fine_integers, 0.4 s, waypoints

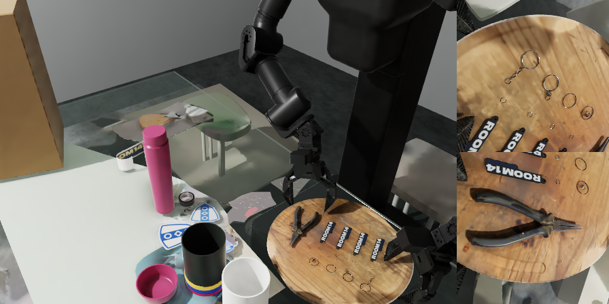R 247 134 1, 29 38 -88, 49 -85 -21, 95. L 256 415 2, 26 -39 -88, -53 -82 21, 95. Camera 935 690 872, -47 -65 -60, -81 59 -1
24730,13402,131,-26960,-6565,-5425,9460,25599,41542,162,26765,-7256,5228,9460

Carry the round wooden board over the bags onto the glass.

23915,13324,-60,-26911,-6773,-5211,9460,25216,41392,-45,26702,-7243,5103,9460
